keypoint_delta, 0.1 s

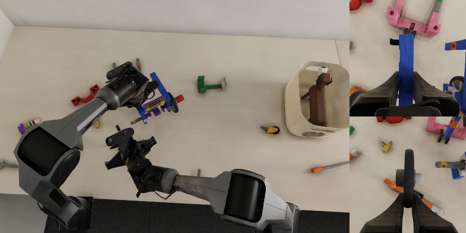R -154 794 219, -35 75 56, 86 3 50, 10. L -129 751 360, -13 97 22, 87 0 49, 18. Camera 878, 0 93 37, 100 0 0

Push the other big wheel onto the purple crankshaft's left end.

R477509520512500508495498498 L500500500484500491516500509
